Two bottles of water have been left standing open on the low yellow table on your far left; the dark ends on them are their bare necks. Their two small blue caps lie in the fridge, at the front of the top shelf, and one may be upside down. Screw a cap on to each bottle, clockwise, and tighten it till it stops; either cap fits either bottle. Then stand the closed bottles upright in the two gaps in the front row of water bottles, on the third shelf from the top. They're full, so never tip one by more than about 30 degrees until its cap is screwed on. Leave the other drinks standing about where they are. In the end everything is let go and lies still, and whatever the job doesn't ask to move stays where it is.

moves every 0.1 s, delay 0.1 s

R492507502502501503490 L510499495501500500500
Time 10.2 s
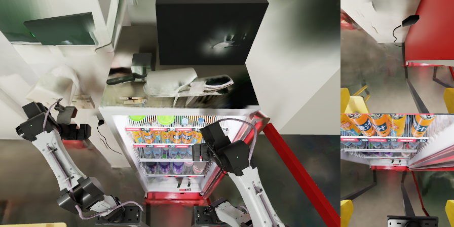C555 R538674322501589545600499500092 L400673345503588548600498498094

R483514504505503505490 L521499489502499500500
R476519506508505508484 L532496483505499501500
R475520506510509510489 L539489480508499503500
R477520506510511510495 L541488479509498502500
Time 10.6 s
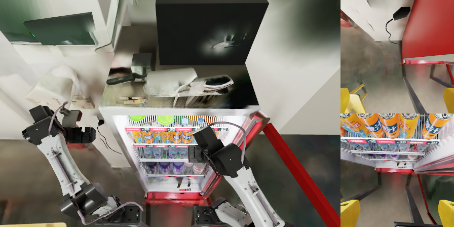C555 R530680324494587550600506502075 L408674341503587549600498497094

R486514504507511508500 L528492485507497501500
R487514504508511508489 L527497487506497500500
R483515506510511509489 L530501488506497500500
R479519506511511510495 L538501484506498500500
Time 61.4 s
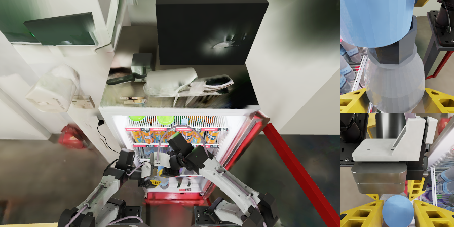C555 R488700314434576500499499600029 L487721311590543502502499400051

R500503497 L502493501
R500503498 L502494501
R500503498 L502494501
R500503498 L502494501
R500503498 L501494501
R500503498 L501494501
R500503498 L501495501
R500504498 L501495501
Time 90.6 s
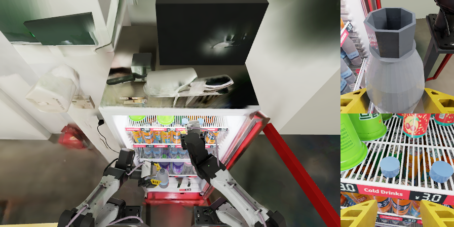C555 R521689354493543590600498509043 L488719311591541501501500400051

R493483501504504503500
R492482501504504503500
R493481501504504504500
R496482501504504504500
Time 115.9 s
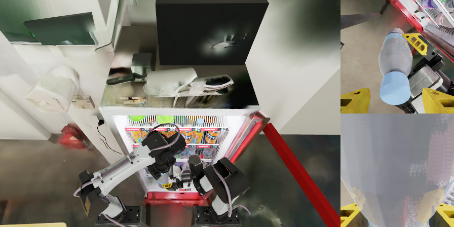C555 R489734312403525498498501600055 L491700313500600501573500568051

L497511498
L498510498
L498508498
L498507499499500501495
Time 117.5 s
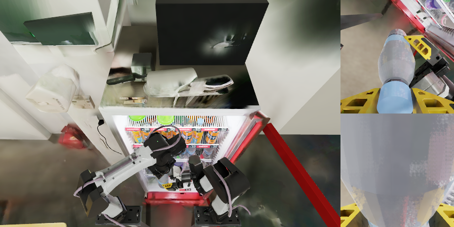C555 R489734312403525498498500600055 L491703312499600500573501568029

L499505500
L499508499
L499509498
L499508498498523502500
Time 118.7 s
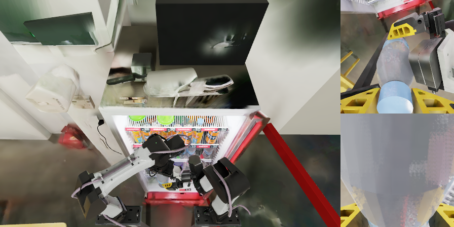C555 R489733313403525498498500600055 L491704312501600502588500452029

R501502499 L499505499499582504500
R501502500 L499505499499582504500
L499504499499582504500
L499504499499583504500
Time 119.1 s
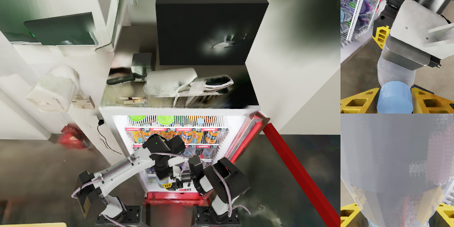C555 R489734312403525498498501600055 L490705311500600501529501404029

L500504499499583504500
L500503500499584504500
L500503500499585504500
L500503500499587504500
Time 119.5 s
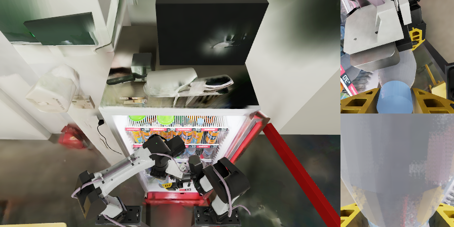C555 R489734313403525498498500600055 L490705312500600502458501409030

R500501498 L501503499499591504500
R500501498 L501503500499569503500
L501503500499547502500
R500500498 L501503499499530502500
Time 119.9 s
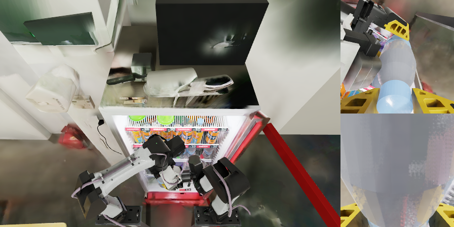C555 R489734313403525499498500600055 L489705312499600502413500451030

R500500498 L501503499499519502500
L501503499499513501500
L501503499499509501500
L501503499499507501500
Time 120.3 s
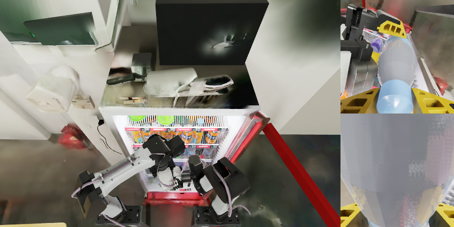C555 R489734313403525498498500600055 L489705312499600502407500462029

L500503499499504501500
L501503499
L501502499
L500502499
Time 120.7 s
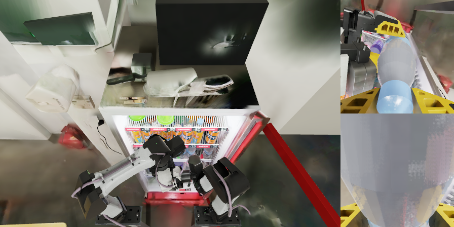C555 R489734312403525498498501600055 L489705312499600502406500466029

hold
L501502500
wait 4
L500501500499499500526
L500501500499499500526
L500489501500498499513
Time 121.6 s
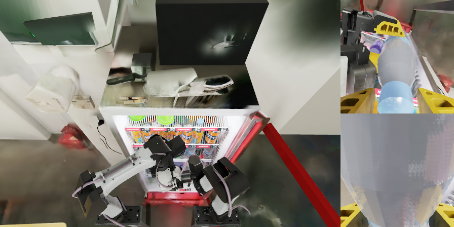C555 R489733311403524495496502600055 L489707312496600500405497468054

R500502504 L501475502502498496500
R500502505501503499490 L500463503504498493500
R501503505501503498490 L500455504506498491500
R500506508500506497490 L485463501507498490500
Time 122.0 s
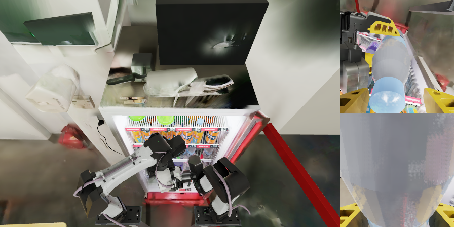C555 R488733311403523495495501600055 L487700311496600500405496468054

R498507512500508496490 L472472498508498488500
R498507513499509497490 L468479497508497490500
R494510517498513496490 L465491503507491491500
R492513523497517494490 L463502509506485493500
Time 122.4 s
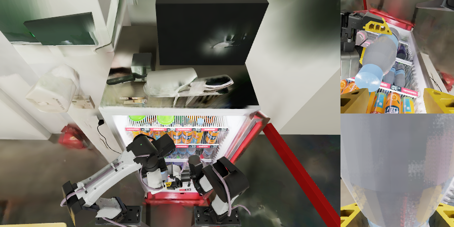C555 R487733315403524503503499600055 L477697310503600506407505465054

R495514519495515494490 L473501509505487494500
R494515527496520494490 L475501510506485493500
R491514534498524495490 L473504514507480492500
R489517539497529495490 L466508515507476492500
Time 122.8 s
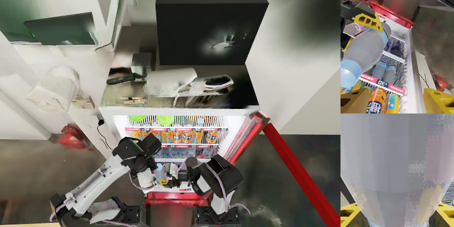C555 R484737319406529516517501599055 L467701313505599510414510450054

R490519544497532495490 L465508514507475492500
R492520547497535495490 L466509513507474492500
R495520547498536495490 L466510512508474492500
R498519546499537496490 L467511511508475491500
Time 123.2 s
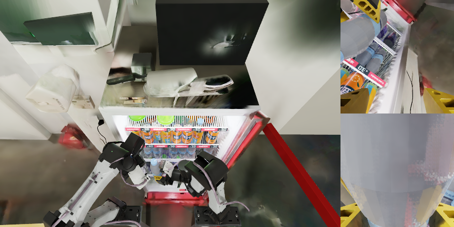C555 R480743326413534534538504592055 L457707316506598517428516432054

R500519546501538497490 L467511510508475492500
R502519545502538498490 L467511510508475492500
R505520543503539498490 L468511509509476492500
R508520541503539499490 L467512508509476493500
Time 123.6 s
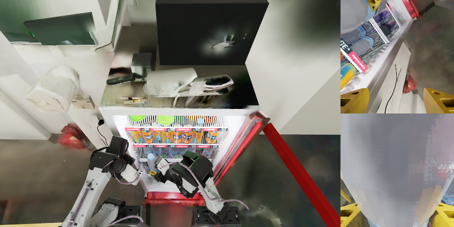C555 R476751335426539556561503579055 L445714319505597525451524416054

R511520539504539499490 L468511507509477493500
R514520536505539500490 L468511506509477493500
R517521534507540501490 L468511505510477493500
R520523530508540501490 L468512504511477493500
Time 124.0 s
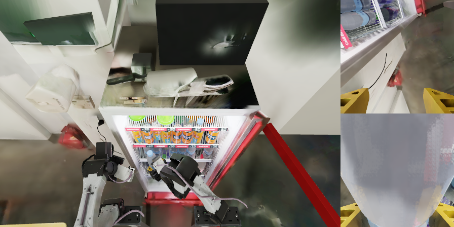C555 R474760342445540574581501559054 L433721320502595532476531408054

R524524528508540501490 L468511504511477494500
R529524525510540501490 L468511502511477494500
R532525523511540502490 L467511501511477494500
R537528519512540501490 L466511500511477494500
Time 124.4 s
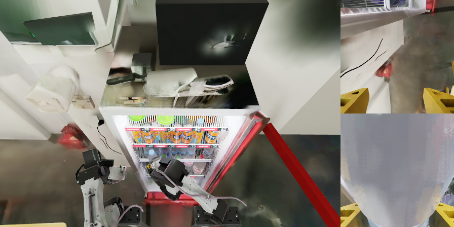C555 R476773348470535589595500532054 L420729319496592540506540409054

R540526516512538501490 L468509499511479495500
R537514512511531501490 L479503500509485496500
R535506508511527501490 L483502500508487496500
R531502506511524501490 L482501501508487497500
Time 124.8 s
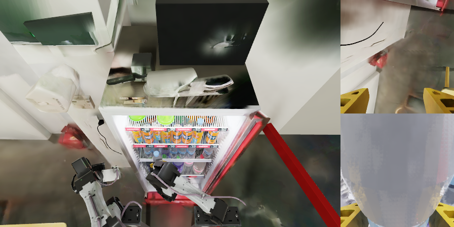C555 R480781351486530595599500514054 L414733318492589545520545413054

R529504505510522500490 L481502499508487497500
R529506502509521498490 L483500499507488497500
R527503500507518497490 L487497501507491498500
R526501500507517497490 L489495502507492499500
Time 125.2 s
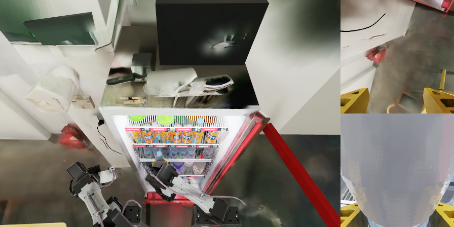C555 R483784353495525597600502505054 L409736317489588546531547417054

R525499500507516498490 L489495501506492499500
R524501499507516498490 L488495501506492499500
R526502498506516497490 L488495501506492499500
R526502498506516497490 L488496501506492499500
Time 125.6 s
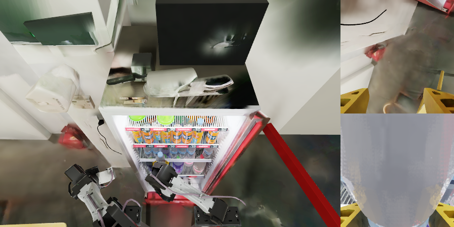C555 R484785354499522597600503500054 L407737316488588547536548420054

R525501498506515497490 L489496501506492499500
R523499498506514497490 L491494502506494500500
R522498497505513497490 L494492503505495500500
R522497497505513497490 L494491503505495500500
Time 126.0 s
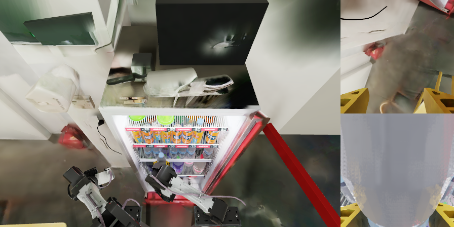C555 R485786354501521598600504498054 L406738315488587547538548421054

R522497497504512497490 L494491503505495500500
R521497497504512496490 L494491503505496500500
R520498497504511496490 L495491504505497501500
R518497497503510497490 L496493503503498501500
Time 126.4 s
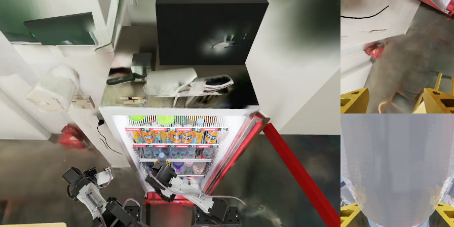C555 R487786354505519598600503494054 L405737316487586550540550424054

R514497498503508497490 L497495502
R510496499502506498490 L497497501
R507497499502505499490 L498497501
R504498500501503499490 L498497501
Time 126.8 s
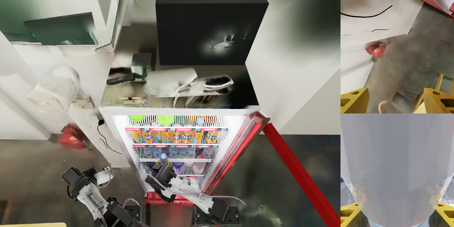C555 R489785354510517598599501489054 L405737316486586550541551424054

R502499500 L498497501
L498497501
L498497501
L498497501
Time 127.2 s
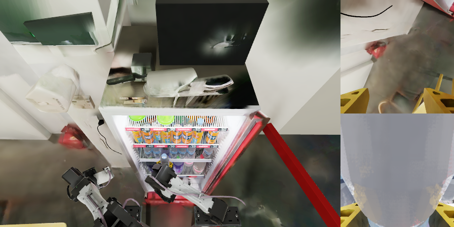C555 R490785353512517598599501487054 L405737316486585550541551425054

L498498501
hold
hold
hold
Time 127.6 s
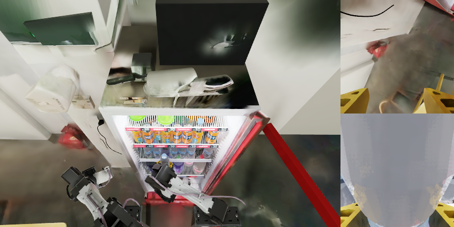C555 R490785353512517598599501487054 L404736316486585550541551425054

hold
R499501506
R499501512
R499501521
R501502527
R504503531
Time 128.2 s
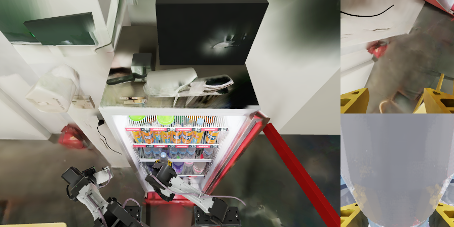C555 R489784358512516598599503487054 L404736316486585550541551425054

R503504529499498498490
R500505520498497497490
R498505517498496498490
R497504516498496498490
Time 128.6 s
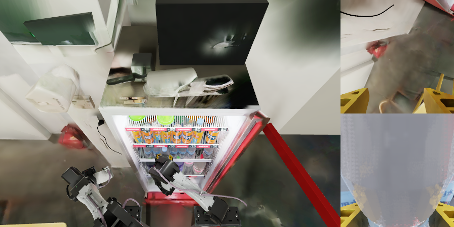C555 R490785366513516598599502486054 L404736316486585550541551425054

R497503515499497499490
R499503514499497499490
R499503513499497499490
R499504511499497499490
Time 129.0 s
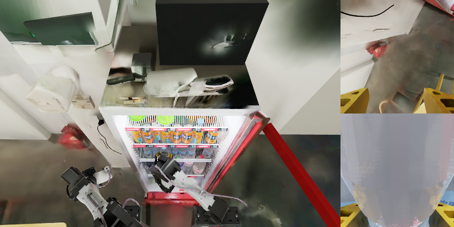C555 R490785369513516598599502487054 L404736316486585550541551425054

R499506508
R498508506
R497508505
R497508505
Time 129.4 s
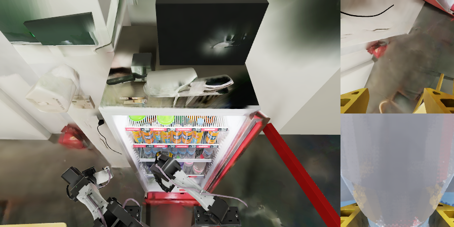C555 R490787370513516598599501487054 L404736316486585550541551425054

R497505506
R496502506
R497502505
R497502505
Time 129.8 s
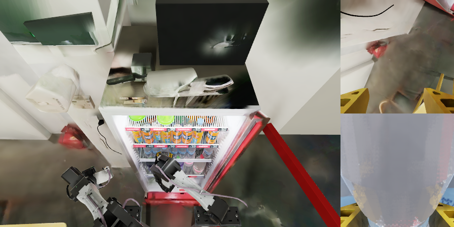C555 R490787370513516598599501487054 L404736316486585550541551425054

R497502505
R497502505
R498502504
R498502503
R498502503
R499502502
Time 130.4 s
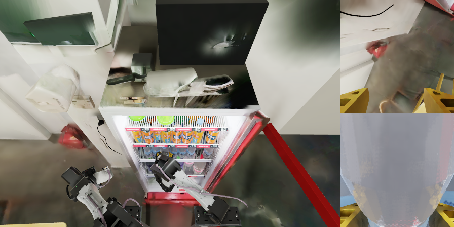C555 R490787371512516598599501487054 L404736316486585550541551425054

R499502501
R499502500
R499502500
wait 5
R499501500499499500514 L493504497502495499500
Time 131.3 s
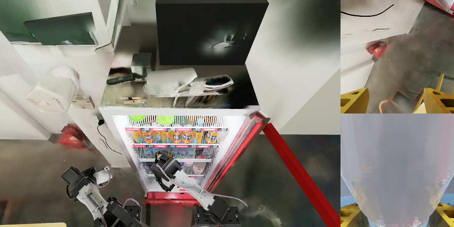C555 R490787371512516598599501488054 L404736316486585550541551425054

R499501500499499500510 L486507493503491498500
R499501500499500500508 L481515487505486495500
L481522483506483493500
R500501495 L484528479507481490500
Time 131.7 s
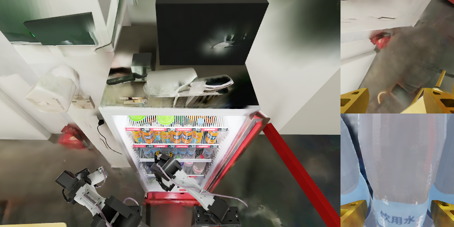C555 R489787372511516598599502489064 L392738312473581552552557437054

R499500491 L487530477508481489500
R498500486500500499508 L488529477509480489500
R499500481500501499508 L490528477510480489500
R498500474499501499514 L492527477511480488500
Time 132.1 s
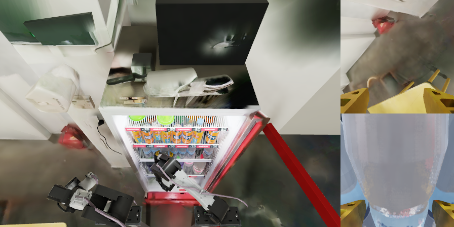C555 R489787371511516598599502489071 L383744305464578551566560454054

R499500468499501498510 L493527477512480488500
R503492466499502498505 L494526477512480489500
R508484467499504498500 L495526477513480489500
R513467476498506499500 L497524479513481490500
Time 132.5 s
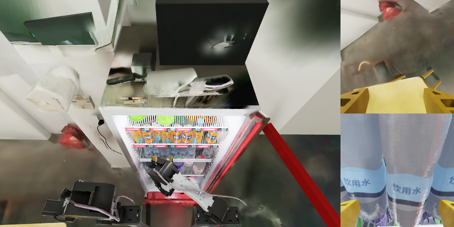C555 R487789361506520598600499494080 L374750295454575548576561478054

R513452485499506501500 L499523480513482490500
R511451492501506503500 L504519487511486490500
R514453492500506502500 L504519487512486491500
R519456489497505499500 L499517485512485493500
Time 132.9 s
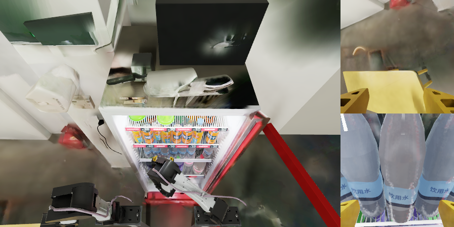C555 R489777359507524597600499493080 L369755287448572545580560497054

R518460490498504500500 L502517487511486493500
R515455491500503502500 L501516487512486493506
R518457489498502500500 L497515484512485494506
R518463489498503499500 L498515487511487494500
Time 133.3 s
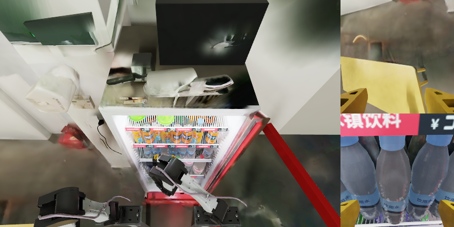C555 R492766356508529596600497493080 L366760279442570541581557516059

R518459492499503501493 L495513486512486495500
R522459492499502501493 L493514483512485496500
R523464492499502500500 L495514485512486495500
R522462493499502500494 L496515485512486495506
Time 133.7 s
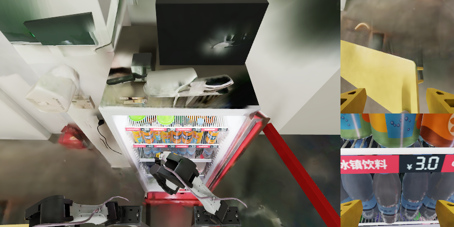C555 R495752355507531595600499493073 L361764271436568535576554535061

R524463491498502499494 L495515484513484496506
R523465492499502500500 L496514486512486496500
R524463493500502501495 L498516485513485496500
R527466492498501499495 L496517483513484497500
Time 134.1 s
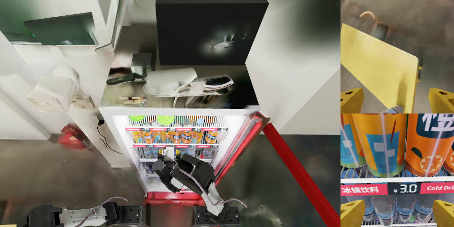C555 R500740354506535594600499494065 L357768263430565529569552551065

R526470492 L498517485512486496500
R525468493500500499494 L499518485513485495506
R527469491498499497494 L497518482513484497506
R527474491498500496500 L498518484512485497500
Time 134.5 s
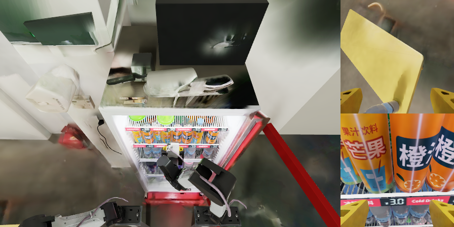C555 R505730354505537593600501495059 L353772256426562524560548564070

R525471493500499497495 L500520484512484496500
R528473492499499496495 L499521482512483497500
R527477491499499496500 L500520483511485497500
R526475491499499496494 L501522482512483496505
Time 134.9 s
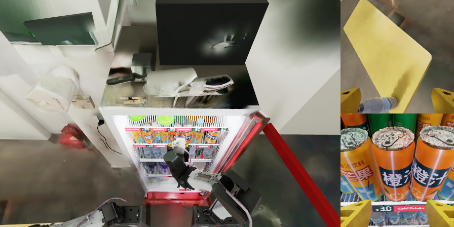C555 R511718354503537593600503496055 L351777249422560517549543576070

R527476491498498495494 L499522481512482497505
R524477493499498496500 L500520483511484497500
R522471496501498498495 L502522482512483498500
R522468497501497498495 L501523480512482499500
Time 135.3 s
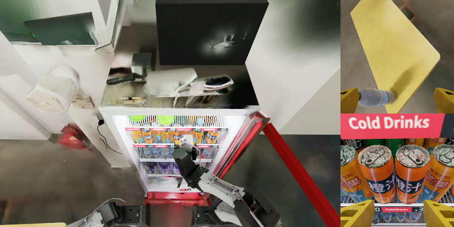C555 R520711352502541591600500498046 L347783240418557507533537587075

R519468498502498499500 L503523484512484498500
R518463499503497499500 L504524484512483498506
R520464499502496498500 L503523482512482499506
R519468500502497498500 L504522484512484498500
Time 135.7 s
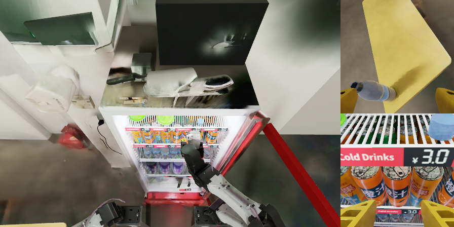C555 R527700352500541591600501500045 L345789233417555498518530594080

R518466502502496499500 L505524483512483499500
R521467503501495498500 L503524481511481500500
R518470502502496498500 L505524485511483499500
R515471503503495498500 L507526483512481500500
